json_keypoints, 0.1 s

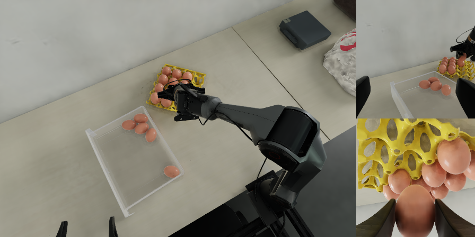R 457 -187 122, 61 -20 -76, 36 93 4, 42. L 167 205 247, 92 -39 -2, -39 -91 -11, 99. Camera 117 -13 755, 35 -17 -92, -46 -89 -1
{"right": {"points": [384.0, -162.5, 214.1, 446.2, -216.0, 121.1, 468.7, -157.8, 123.6]}, "left": {"points": [56.1, 251.7, 248.7, 143.6, 150.7, 240.1, 189.7, 259.3, 253.7]}}

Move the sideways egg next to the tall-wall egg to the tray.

{"right": {"points": [387.7, -170.5, 211.8, 448.0, -225.0, 119.2, 469.4, -173.2, 119.6]}, "left": {"points": [56.1, 251.6, 248.6, 143.6, 150.7, 240.2, 189.7, 259.3, 253.7]}}
